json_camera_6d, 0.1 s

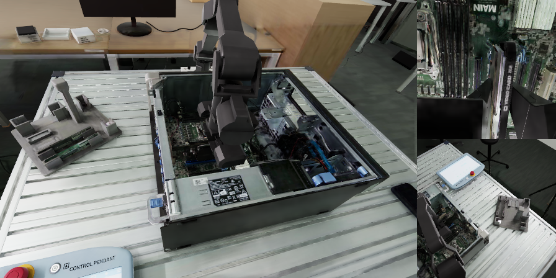R 16 27 525, -12 64 75, 28 75 -60, 12. Camera 483, 13 -66 -74
{"arm": {"position": [0.016, 0.027, 0.525], "rotation": [0.953, -0.137, 0.270, 0.278, 0.752, -0.598], "gripper": 0.012}}

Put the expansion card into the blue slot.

{"arm": {"position": [0.017, 0.030, 0.525], "rotation": [0.957, -0.126, 0.261, 0.264, 0.753, -0.603], "gripper": 0.000}}
